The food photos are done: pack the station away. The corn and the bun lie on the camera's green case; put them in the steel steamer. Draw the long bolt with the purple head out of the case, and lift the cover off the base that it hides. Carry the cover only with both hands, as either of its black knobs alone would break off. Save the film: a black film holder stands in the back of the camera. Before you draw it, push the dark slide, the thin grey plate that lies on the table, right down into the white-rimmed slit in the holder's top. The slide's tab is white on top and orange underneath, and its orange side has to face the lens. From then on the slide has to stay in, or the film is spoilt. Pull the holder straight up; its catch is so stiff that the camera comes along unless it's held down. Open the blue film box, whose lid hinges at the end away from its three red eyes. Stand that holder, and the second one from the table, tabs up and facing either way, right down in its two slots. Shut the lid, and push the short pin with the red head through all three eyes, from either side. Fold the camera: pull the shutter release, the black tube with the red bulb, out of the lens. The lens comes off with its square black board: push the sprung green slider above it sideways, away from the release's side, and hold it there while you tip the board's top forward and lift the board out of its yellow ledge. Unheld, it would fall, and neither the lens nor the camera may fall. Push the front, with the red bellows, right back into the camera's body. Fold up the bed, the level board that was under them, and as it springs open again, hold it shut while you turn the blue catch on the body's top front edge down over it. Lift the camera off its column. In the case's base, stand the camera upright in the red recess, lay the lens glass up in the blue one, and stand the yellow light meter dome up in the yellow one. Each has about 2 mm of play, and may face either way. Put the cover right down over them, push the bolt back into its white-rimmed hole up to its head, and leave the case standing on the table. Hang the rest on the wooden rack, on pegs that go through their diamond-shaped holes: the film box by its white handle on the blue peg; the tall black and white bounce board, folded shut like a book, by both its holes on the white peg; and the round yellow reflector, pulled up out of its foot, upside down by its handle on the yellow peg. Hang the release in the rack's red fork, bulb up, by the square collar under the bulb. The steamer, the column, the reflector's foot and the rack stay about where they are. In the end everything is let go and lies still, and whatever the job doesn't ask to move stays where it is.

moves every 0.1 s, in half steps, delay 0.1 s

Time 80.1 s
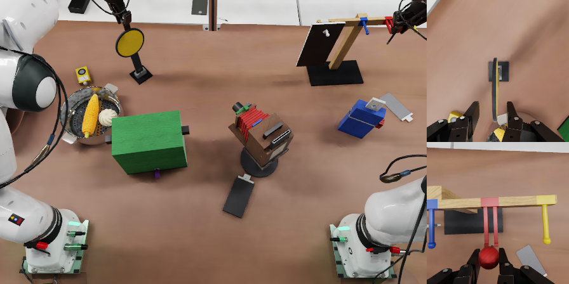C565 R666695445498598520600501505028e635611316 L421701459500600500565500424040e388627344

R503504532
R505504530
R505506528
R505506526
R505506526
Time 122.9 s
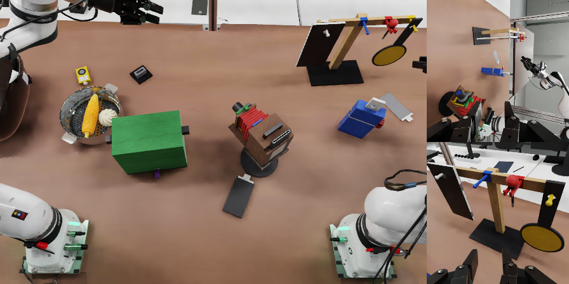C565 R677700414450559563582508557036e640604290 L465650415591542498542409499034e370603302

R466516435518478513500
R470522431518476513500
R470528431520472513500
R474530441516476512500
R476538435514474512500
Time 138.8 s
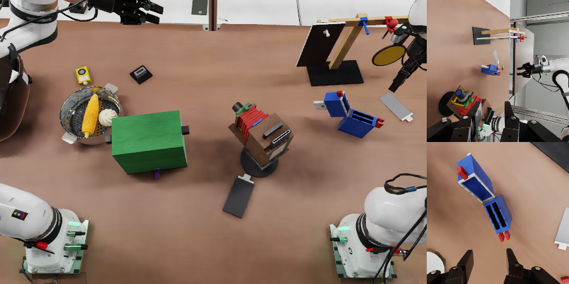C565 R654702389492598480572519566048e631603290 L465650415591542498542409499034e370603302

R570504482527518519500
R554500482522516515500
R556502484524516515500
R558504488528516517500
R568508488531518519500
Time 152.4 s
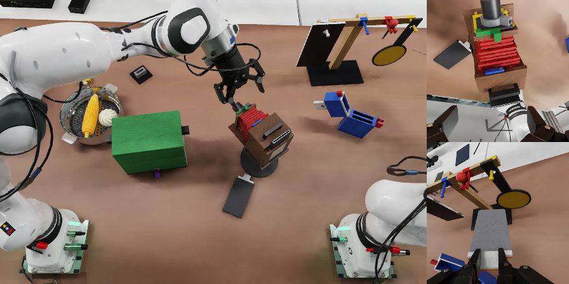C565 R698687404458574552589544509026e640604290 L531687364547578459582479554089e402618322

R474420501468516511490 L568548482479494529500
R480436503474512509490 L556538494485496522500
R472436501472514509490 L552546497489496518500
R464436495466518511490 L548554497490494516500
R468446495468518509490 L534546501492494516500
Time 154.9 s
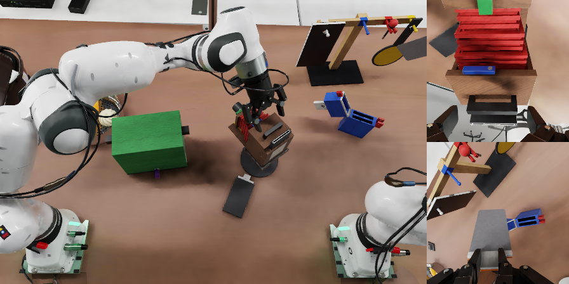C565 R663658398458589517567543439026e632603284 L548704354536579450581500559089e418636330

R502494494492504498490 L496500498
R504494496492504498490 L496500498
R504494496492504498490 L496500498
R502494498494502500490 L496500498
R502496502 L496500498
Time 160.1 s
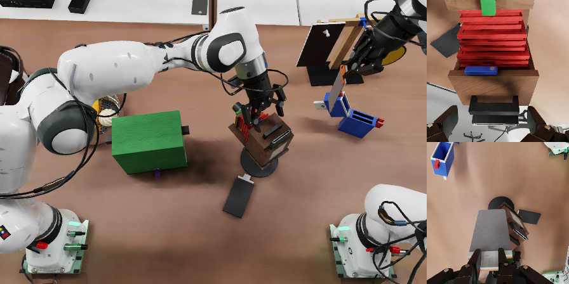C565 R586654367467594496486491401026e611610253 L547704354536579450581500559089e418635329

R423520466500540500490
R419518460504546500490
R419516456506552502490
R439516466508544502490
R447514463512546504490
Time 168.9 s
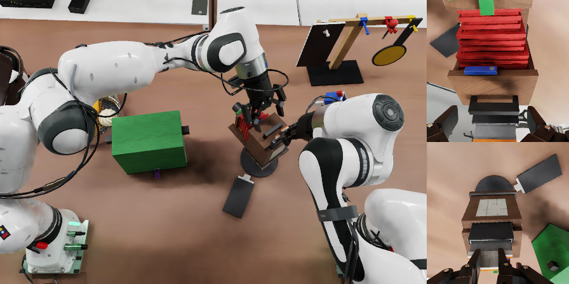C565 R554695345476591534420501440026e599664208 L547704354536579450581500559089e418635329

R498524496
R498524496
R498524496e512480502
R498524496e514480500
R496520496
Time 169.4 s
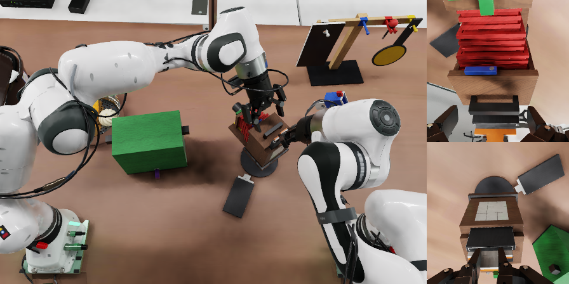C565 R554699345475590535420501441026e601665207 L547704354536579450581500559089e418635329

R496516496
R496514496494502498490
R496510496494502498490
R496510496494502498490
R496510496494502498490
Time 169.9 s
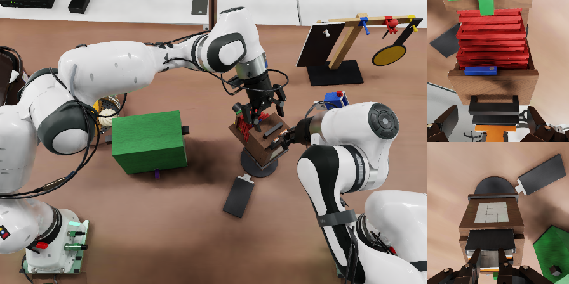C565 R554700344476590535419501441026e602665206 L547704354536579450581500559089e418635329

R496506496
R496506496
R498506496
R498506494
R498506494
R498506494494500498540
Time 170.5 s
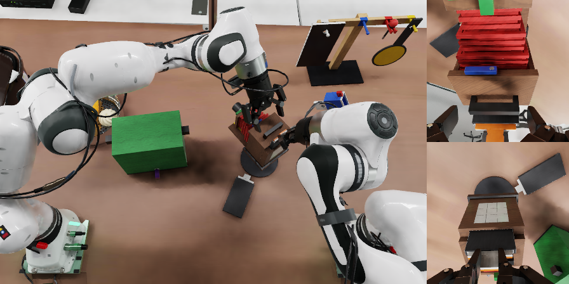C565 R554701345476590535419501441026e602664207 L547704354536579450581500559089e418635329

R498506494494500498540
R498506494494500498540
R498504494496500498540
R498500496498500498540
R498496498500500498530
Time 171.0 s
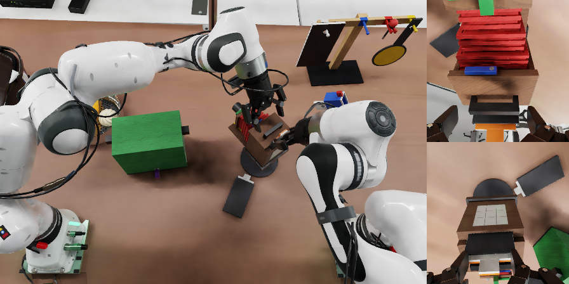C565 R554702344476591533419499442066e602662207 L547704354536579450581500559089e418635329

R498492498502498498517
R496490498502498498505
R496492498
R498494500
hold
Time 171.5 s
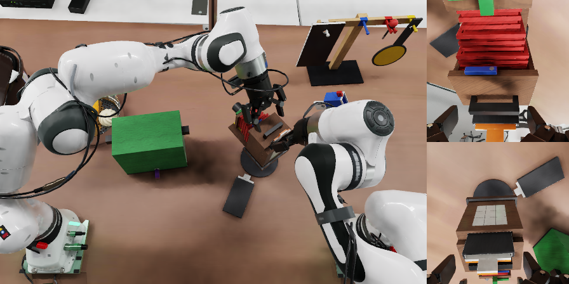C565 R554702344476591533419501441089e602661207 L547704354536579450581500559089e418635329

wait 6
R502502500488500492500
R500504502478500485500
R496504504467500479500
R488502510461502477500
R484502512459502477500e403410597
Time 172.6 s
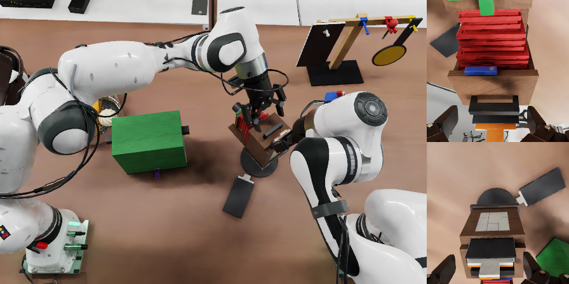C565 R556702343485595526419503441089e598657211 L547704354536579450581500559089e418635329

R480504513457500477500e405418605
R482510509470500483500
R484516506480498489500
R488522500490496494500
R492524492494494496500e478516507
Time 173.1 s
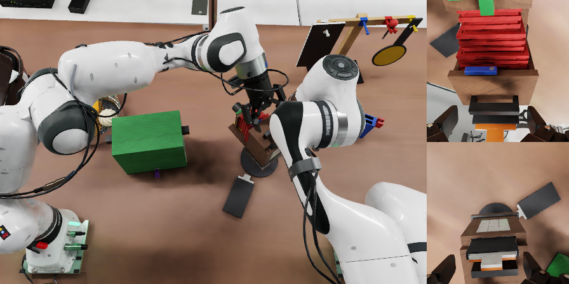C565 R554702346495600508418500443089e585646224 L547704354536579450581500559089e418635329

R494518490496494498500e484522498
R494514492
R494510496
R494508498
R494508498
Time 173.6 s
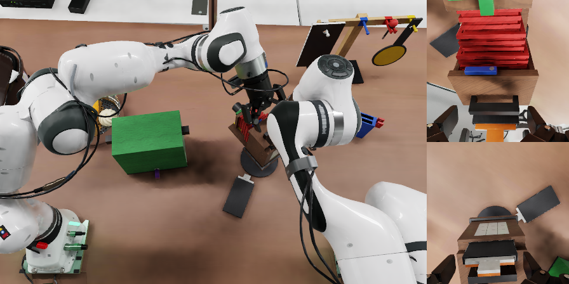C565 R554704345496600506419500442089e585645225 L547704354536579450581500559089e418635329

R494506500
R492504502
R494502502
hold
hold
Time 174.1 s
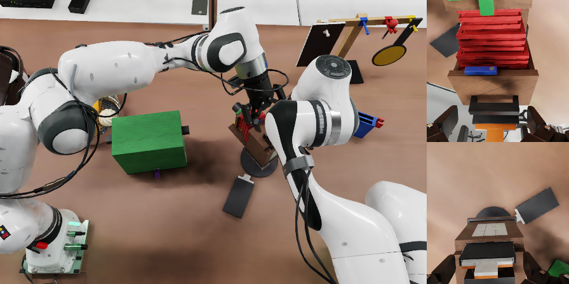C565 R553705345496600505420500441089e583647225 L547704354536579450581500559089e418635329

hold
hold
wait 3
R502510500 L504508496
R502520502 L510516490500498500500
R502528502 L514522486
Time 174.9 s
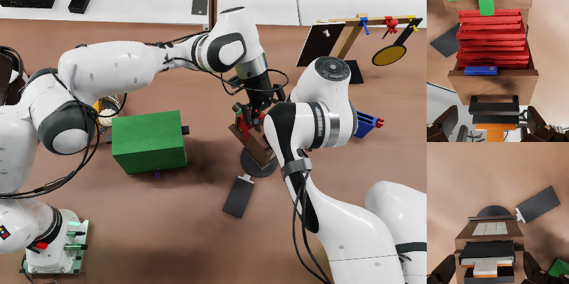C565 R553705345496600506420501441089e582649224 L547704354536579450581500559089e418635329

R504534504 L515530482
R506530506e492516498 L519532481
R506526508e492518496 L522530485
R508518508 L520524489
R508512508 L518520495
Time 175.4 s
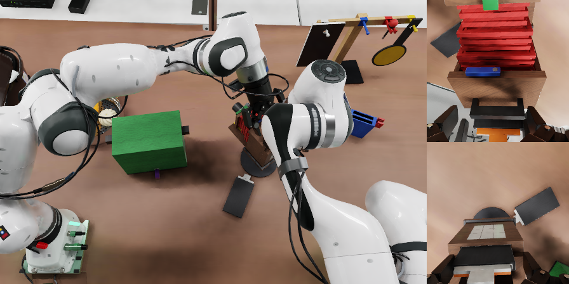C565 R552709345496600504420499441089e581649225 L548706351535579450582501558089e418635329

R508508504 L518516497
R508506504 L518514497
R508506504 L518514497
R508506504 L518514497
R508506504504498500460 L514514498500496498460
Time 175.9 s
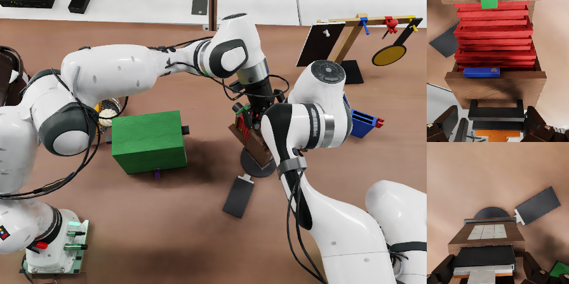C565 R552710345496600504420499441089e580650225 L548707351536579450581500558089e418636329

R506504504504498500460 L510510498500498500460
R504502502504500500460 L504504500500498500460
R500502500502500500460 L500500500500500500460
R502502500502500500460 L500500500500500500460
R502502500502500498460 L500500500500500500460
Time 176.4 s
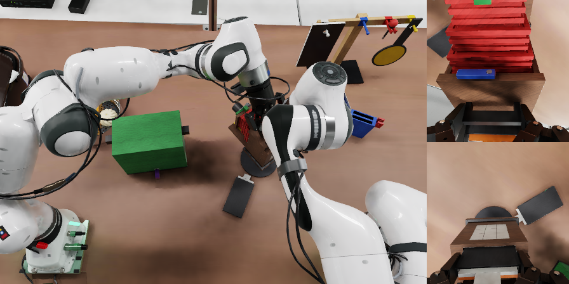C565 R553710345496600505420500440077e580651224 L550709351537579451581500559073e419636329

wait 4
L496524498500500504490
L492550498500502506490
L488576496500502510490
L482600495502504512490
L482600495502504512490
Re494508500 L482600495502504512490
R500494502e492510500 L482600495502504512490
R498486502502500500490 L484600494502504512490
R496478504 L482600495502504512490
R496472506 L482600495502504512490
R496464504 L482600495502504512490
R498456504 L482600495502504512490
R498448504e484510508 L482600495502504512490
R498440502e484508508 L482600495502504512490
R498434502 L482600495502504512490
R498426502 L482600495502504512490
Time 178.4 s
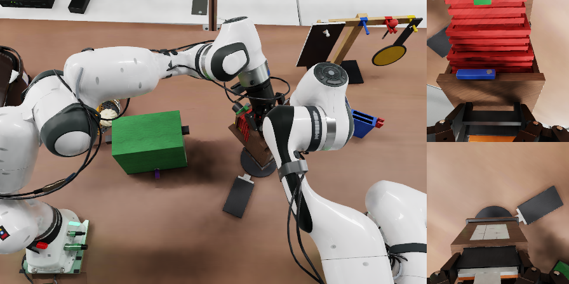C565 R553710345496600506420500440077e580652224 L550709351537579451581500559073e419636329

R498418504500500500490 L482600497502504514490
R498410504 L482600497502504514490
R498400504 L482600497502504514490
R496390504e481492523 L480600499502504514490
R496384504e481488525 L482594499502504512490
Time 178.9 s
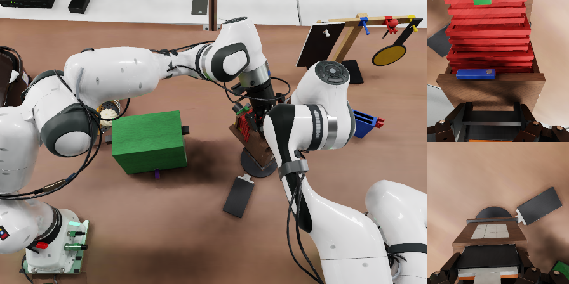C565 R554707345495600506420500440077e580653224 L550709350537579451581500559073e419636329

R496396502 L482588499502502512490
R500408502 L484580500502502510490
R500416500496500494490 L484574500502502510490
R502418500494500494490 L486568502502502510490
R504418498494500496490 L486562502502502508490
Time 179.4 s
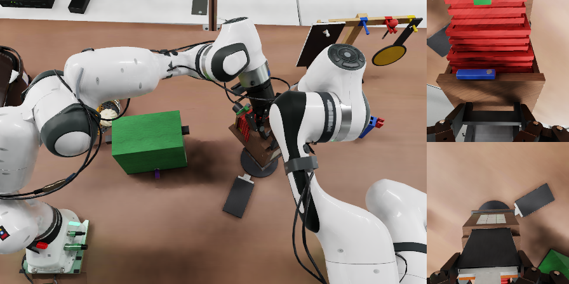C565 R553693345494599509420501440077e579652225 L550709350537579451581500559073e419636329

R504418500492502496490e481470539 L486558502502502508490
R506424500492502496490e481468539 L488554502502502508490
R506432500492502496490 L488550502502502508490
R508446500492502496490 L488550502500502508490
R510452500492502496490 L488548504500502506490
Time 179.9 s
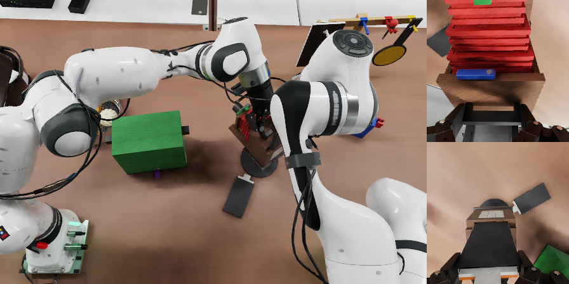C565 R552684345495599509420501440077e577651228 L550709350537579451581500559073e419636329

R512454500492502496490 L488544504500502506490
R514454500490502496490 L488542504500500506490
R514452500490502496490e487472534 L490540504500500506490
R514452502490502498490e485470536 L490538504
R514454504490502498490 L490538504
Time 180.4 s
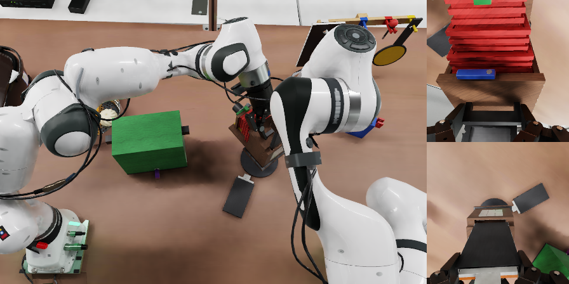C565 R551681345495599510420502440077e576651229 L550709350537579451581500559073e419636329

R514460504492502498490 L490538504
R514466502492502496490 L490538504
R514470500492500496490 L490538504
R514472500492500496490 L490538504
R514472500492502496490 L490538504
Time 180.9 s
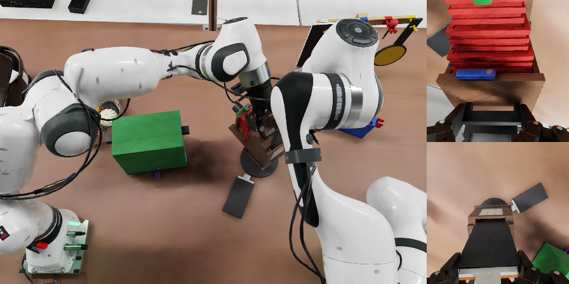C565 R551679345495599509420501440077e575651230 L550709350537579451581500559073e419636329

R516472500492502498490 L490538504
R512474502492502498490 L490538504
R506480504494500500490 L490538504
R502490502 L490538504
L490538504
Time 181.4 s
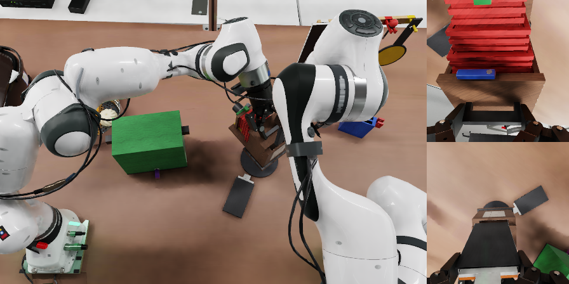C565 R553675346497600507419501441077e574649232 L550709350537579451581500559073e419636329

R498502496 L490538504
R498504496 L490538504
R498504496 L490538504
R498504496 L490538504
R500504496 L490538504
R500504498 L490538504
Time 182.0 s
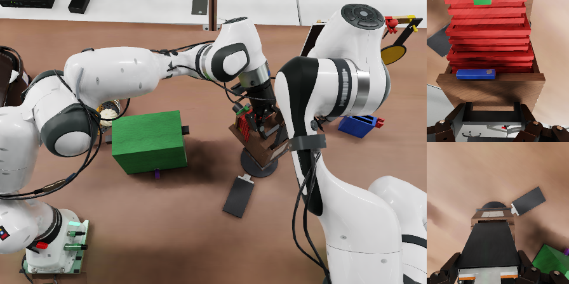C565 R553675346496600505420500440077e574647233 L550709350537579451581500559073e419636329

R502504500 L490538504
R502504500 L490538504
R502504502 L490538504
R502504502 L490538504
R502504502 L490538504
R502504502 L490538504
R502504502 L490538504
R502504502 L490538504
R502502502 L490538504
R502502502 L490538504
L490538504
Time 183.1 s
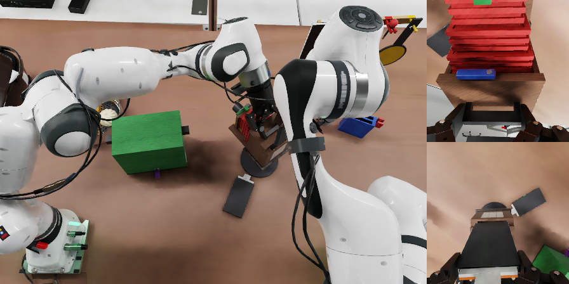C565 R553675345496600505420500440077e575647233 L550709350537579451581500559073e419636329

L490538504
L490538504
L490538504
L490538504
L490538504
L490538504
R522508509498484500490 L492528504
R547516521498468500490 L494518502500500502490
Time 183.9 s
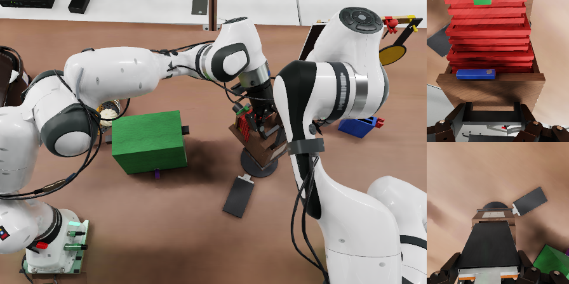C565 R553675345497600506420501440077e575647233 L550709350537579451581500559073e419636329

R569522528496454500490 L498508500
R581524530494448500490 L500500500500500500490
R581524530490446502490
R577522530490444502490
R575522530488444502490 L500500500500500500517
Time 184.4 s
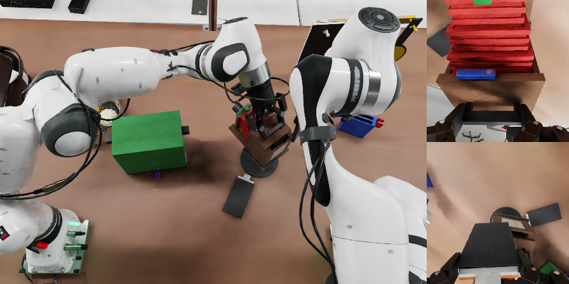C565 R567680351498600507438504422077e576645234 L550709350537579451581500559073e419636329

R573522530488442502490 L500500500500500500517
R571522528488442504490 L500500500500500500517
R569522530490442504490 L500500500500500500511
R569522530490442504490 L488478514
R569524530490442504490 L477454531
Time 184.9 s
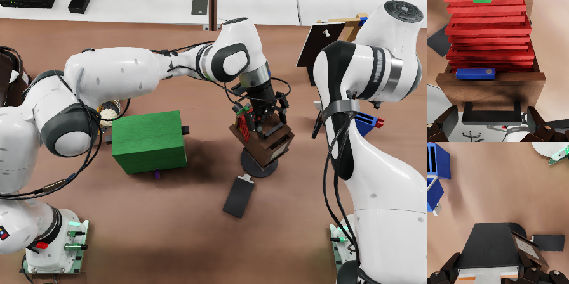C565 R582685357498600503467502406077e580635238 L550709350537579450581500559089e419636329

R569524530490442504490 L465432543
R569524532490442506490 L455416549
R569524534490442506490 L434426516502504502500
R567524534490444506490 L419444482504506504500
R547518527490458506490 L429466468502506504500
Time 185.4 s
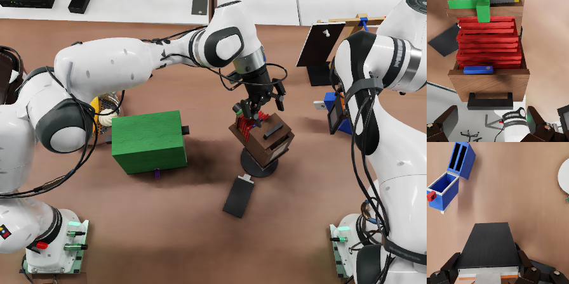C565 R597689362497600500500500400077e585626245 L546700357538579452580498560089e416634329

R539516525492462506490e551444547 L426490442504508504500
R539514525492464504490 L424508432504510502500
R543514525494460504490 L422520424506510500500
R527510519494470504490 L434514442506508500500
R529512519494470504490 L430514442508506498500
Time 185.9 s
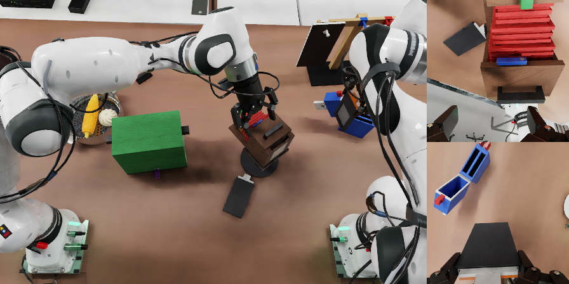C565 R607692366496600497521498402077e591619251 L538700347535580451582499557089e410624324

R533512521494466504490 L428512440508506498500
R541514525494462504490 L422516432508508498500
R529512521494470504490 L433510448508506498500
R531514523494470506490 L431510448508508498500
R535514525494466506490 L430512444510508498500
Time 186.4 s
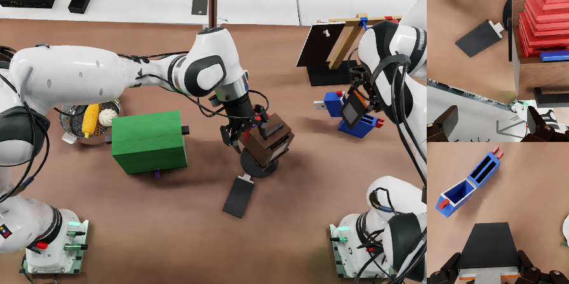C565 R613695369496600495537497407077e595615255 L530704335533581452584498555089e403616317

R543514529494462504490 L426516434510510498500
R531510525494470504490 L441510450510508498500
R533512527494470506490 L439512448510508498500
R537512529494466506490 L438516444512510496500
R545510533494462506490 L434522434514512496500
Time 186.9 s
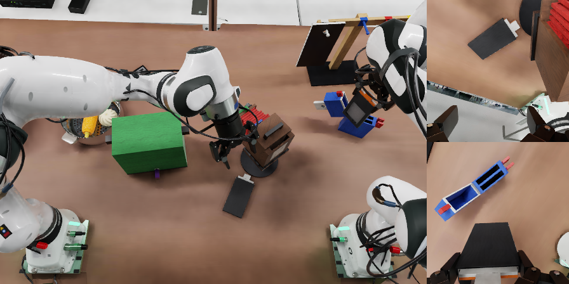C565 R621698371496600494552497415077e599611260 L522709324531583454586496551089e397611310

R533506531494472504490 L445514450512510496500
R533506533494470506490 L442514448514512498500
R537506537494468506490 L442514446514514498500
R545508539494462506490 L438520436516516496500
R535504535494472506490 L451514451514512496500
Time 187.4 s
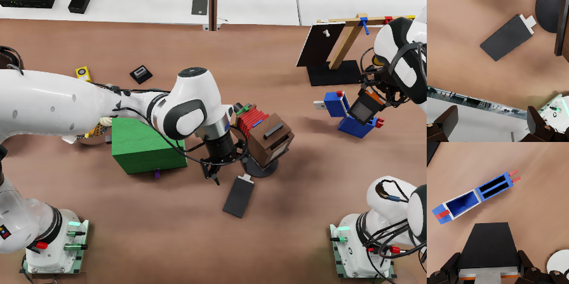C565 R628700374496600492566497425077e604608265 L515714313528586457589493545089e393607304

R539506535494470506490 L451520451516516496500
R543508537494466506490 L449526449520520497500
R549510539494462506490 L448532445522524497500
R559522544494458508490 L450544443526530497500
R567532548494454508490 L452554447532536499500
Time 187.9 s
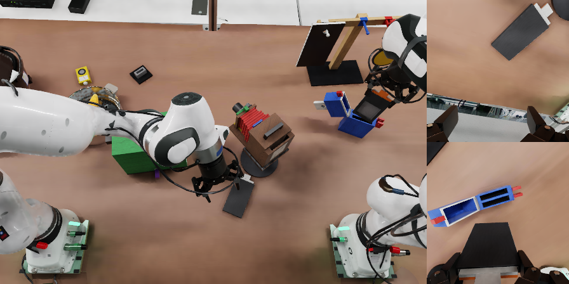C565 R636703377496599490579497439077e609606271 L509722301525589461593489536089e390606298

R553528543494462508490 L459542469528532499500
R541546539494470508490 L474544485530534501500
R529560535494476506490 L486550496532540501500
R519548527494482504490 L504560510534544503500
R511532520496486502490 L522570513532546505500
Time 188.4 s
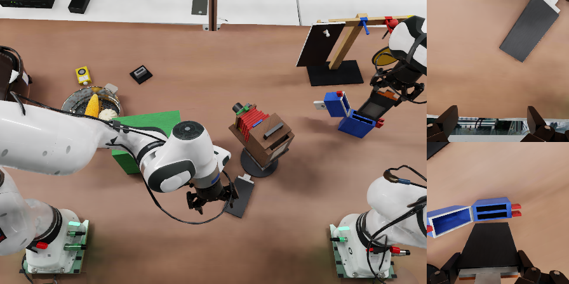C565 R644710381495599488589499454077e615604280 L504731294518594472598485514089e392606297

R506514516496490502490 L541574525530544507500
R506504514498492500490 L559574534528544507500
R504500512498492500490 L573568550524540507500
R504500512498492500490 L580564562522538509500
R502500512498494502490 L570552560518532509500
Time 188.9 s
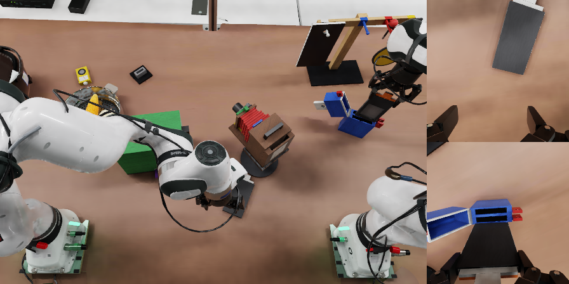C565 R645713382495599487590499456077e618604283 L509744297509599487598488483089e403612303

R502500512 L564552562518530511500
R502500510 L556550560518530511500
R500500504 L550546559518530509500
R500500500 L541540551516526510500
R498498496 L531538543514520508500
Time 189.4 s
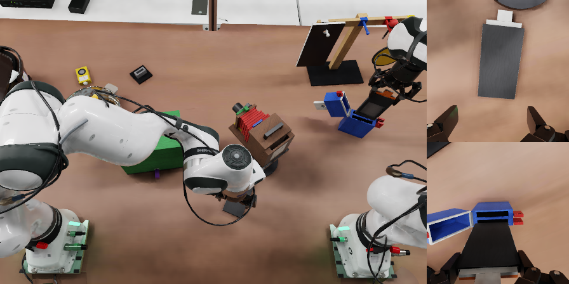C565 R646714384494599487591500459077e619603285 L519753305504600494594494468089e416622308

R498498494 L521534535512516508500
R498496494 L513530532512512506500
R500496494 L509524530510512506500
R500498496 L509520530510510506500
R500498496 L509518532510510504500
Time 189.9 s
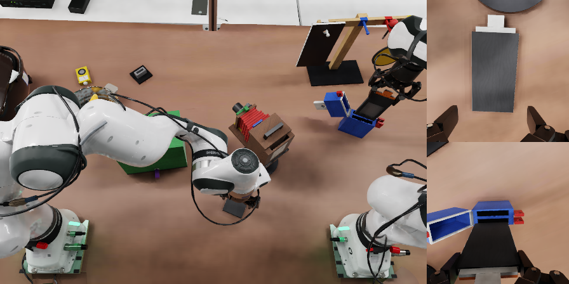C565 R645714384494599486591500459077e620603285 L522760307502600496593496463089e421627310

L509518532510510504500
L509520530510510504500
L509516530510510504500
L509510528510510502500
L509506526508508502500
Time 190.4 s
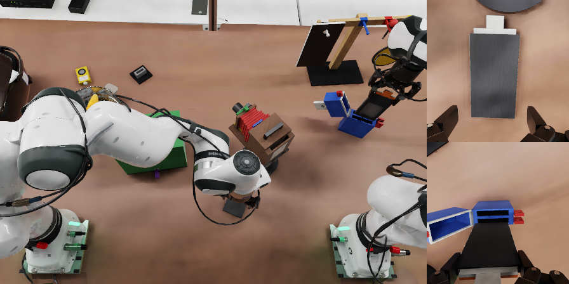C565 R645714384494599486591500459077e619603285 L523763307501600496592498462089e423629310

L509502526508508502500
L509500526508508502500
L507500526508508502500
L505502522508506502500
L500502514504504502500
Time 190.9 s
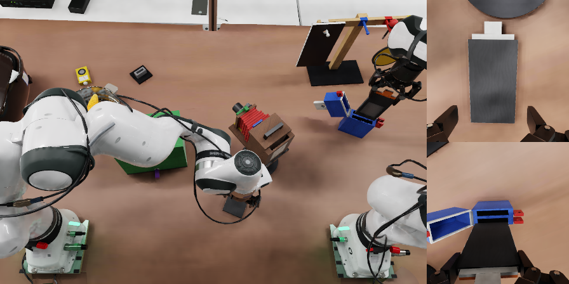C565 R645713384494599486591500459077e619603285 L524763310501600499592498460089e423629310

L498502506
hold
hold
hold
hold
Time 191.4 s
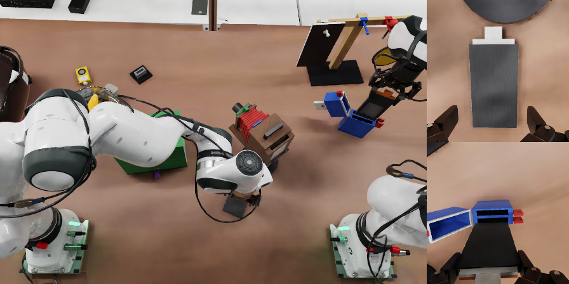C565 R645713383494599486591500459077e619603285 L524764311501600500591499459089e424630310

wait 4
R500508502
R500516502
R502518504
R502522506
R500524508
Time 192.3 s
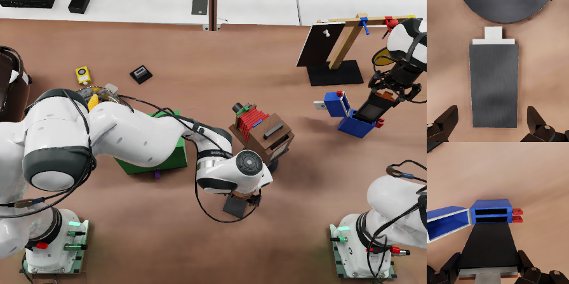C565 R645715382494599486591499458077e619603284 L524764311501600500591499459089e424630310

R500526508
R498526510
R498520510
R498516512
R498512514
